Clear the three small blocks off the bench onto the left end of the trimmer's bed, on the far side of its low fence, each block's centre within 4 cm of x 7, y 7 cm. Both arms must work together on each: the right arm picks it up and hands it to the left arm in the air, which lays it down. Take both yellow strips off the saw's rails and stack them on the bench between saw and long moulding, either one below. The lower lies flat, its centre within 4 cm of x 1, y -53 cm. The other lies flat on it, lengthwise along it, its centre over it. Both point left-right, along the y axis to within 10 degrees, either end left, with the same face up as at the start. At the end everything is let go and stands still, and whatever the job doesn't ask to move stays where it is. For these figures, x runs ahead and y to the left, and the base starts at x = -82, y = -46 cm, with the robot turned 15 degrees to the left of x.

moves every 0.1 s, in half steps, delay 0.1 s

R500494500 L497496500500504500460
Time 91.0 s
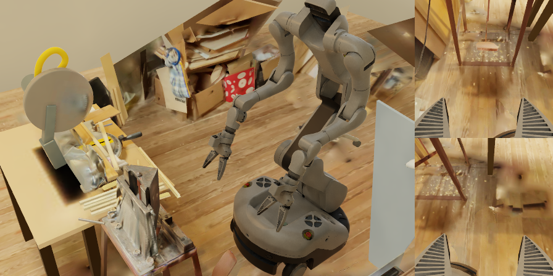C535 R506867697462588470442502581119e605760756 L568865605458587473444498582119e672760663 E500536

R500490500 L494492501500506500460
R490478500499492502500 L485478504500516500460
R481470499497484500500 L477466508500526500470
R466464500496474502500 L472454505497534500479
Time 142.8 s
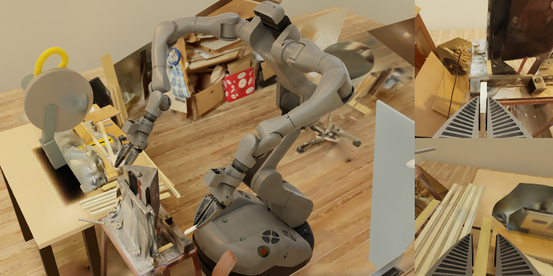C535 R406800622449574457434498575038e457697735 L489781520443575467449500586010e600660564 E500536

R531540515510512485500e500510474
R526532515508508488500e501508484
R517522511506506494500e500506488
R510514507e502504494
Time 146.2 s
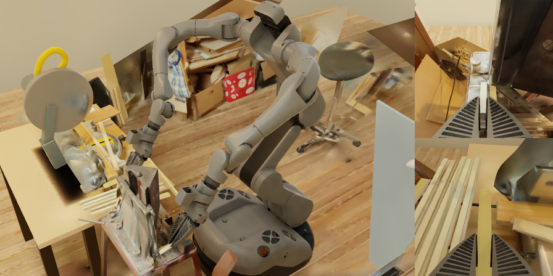C535 R413809624453581464438499579023e457699729 L468790505447578467445499584010e567664566 E500536

R511474505500492500490 L497516498
R510478507501492498490 L498514499
R510478511500486500490 L498508499
R509478515500480500490 L498506499
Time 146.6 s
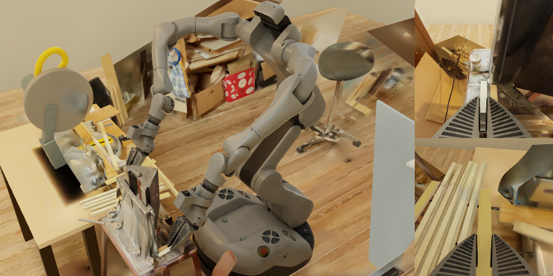C535 R415804624456580460433500574023e456694733 L467793505448578467445499584010e565666566 E500536

R507480519500480500490
R504478519502480501490
R505482522503476499490 L500502500501500498514
R502482523500472500490 L500502500501500498507
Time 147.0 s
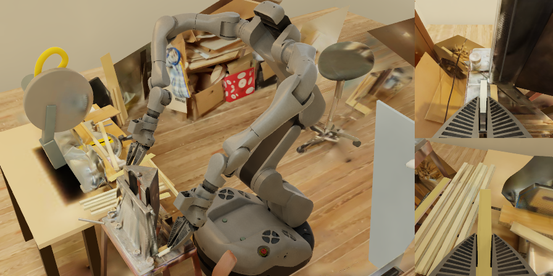C535 R416800627463581454422499563023e456690740 L467793505448579467445499584015e565666566 E500536

R499486523500478500490 L502490501
R500490522501482498490 L505478503
R504488524501474498490 L507470507498502499500
R500484533502468501490 L510472511497504498500
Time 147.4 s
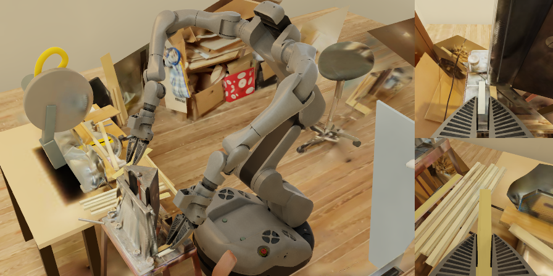C535 R418798631472581448412500547023e457686746 L467790507448579467446499584018e566664566 E500536

R495480537502468501490 L507470514495506497500
R494480534500468500490 L506468516495506497500
R494480534500468500490 L506470516495506497500
R496482536500468500490 L506472516495508497500
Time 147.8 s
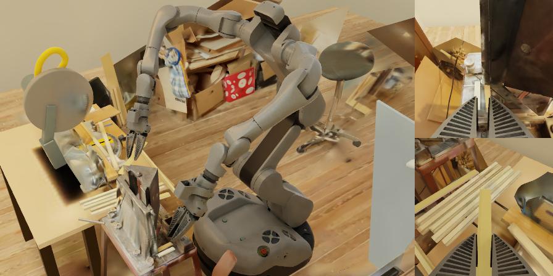C535 R418794637485580443403499524023e459682752 L468784511448579467449502586018e570659566 E500536

R497480534500468500490 L504474519495510497527
R496480531500468500490 L503476521495510497527
R496480528500468500490 L504478519495508497515
R497484527500468500490 L505480518495506497500
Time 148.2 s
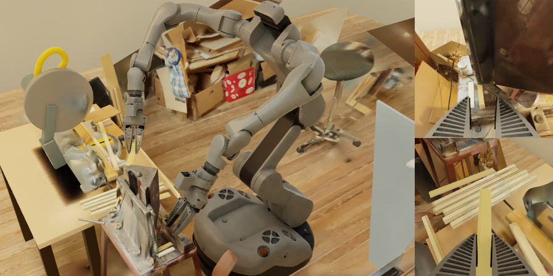C535 R418790643499581441400499500023e460680755 L468780516447579469455505589043e573656566 E500536

R498490518500478500490 L505486510495506497500
R500496512500486500490 L506490506497504498500
R503502509503490499490 L505494503497502498500
R503504509503492499490 L506496502
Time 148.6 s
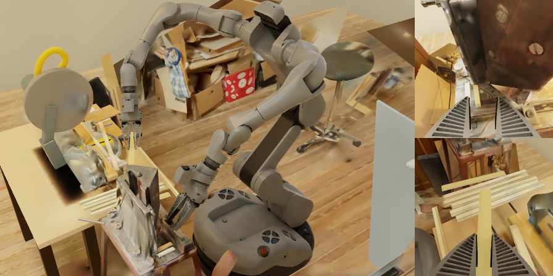C535 R417788645506580441401499488023e460680754 L468777518447579468457507590043e574653567 E500536

R506506509501492498490 L506496502497504498500
R505506510501492498490 L506496502
R507508512 L504498501
R506508509 L506500499
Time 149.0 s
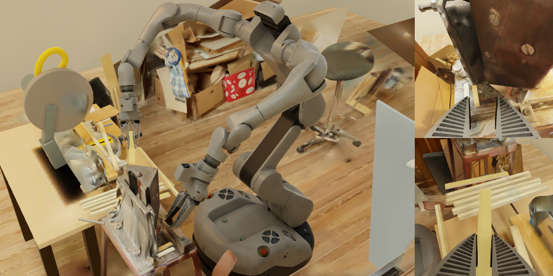C535 R417787645508580441401498484023e459680753 L468776519446578469459508591043e575653567 E500536

R507508507 L506500499
R507506507501496498490 L506498499497502498500
R506506509 L504498501
R506508509 L504498501
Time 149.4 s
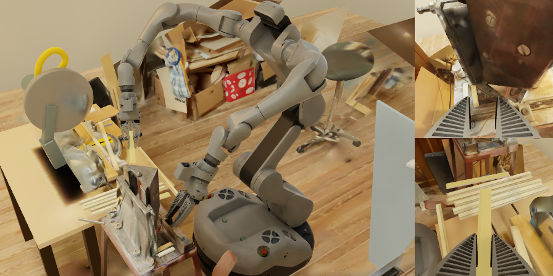C535 R417787646509580441401499483023e459680753 L468776520446578468460509591043e575652567 E500536

R506506506 L506498499499502497500
R505502503501496498490 L507498500
R503500502 L506498499498502499500
L504498501
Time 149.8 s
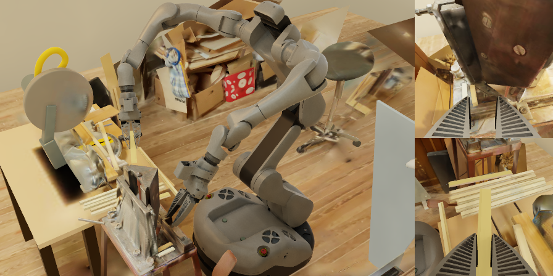C535 R418788647511581442402500482023e459680753 L468775521447579469461509591043e576652567 E500536

R501500503500496500490 L506498499497502498500
L504498498
L504498498
hold
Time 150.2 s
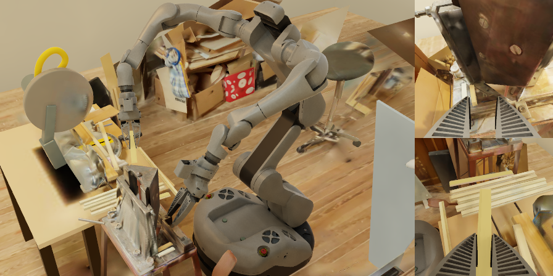C535 R418788647511581442402499480023e459680753 L468775522447579469461510592043e576651567 E500536

L504500498
L504502498
L504502498
L502502497
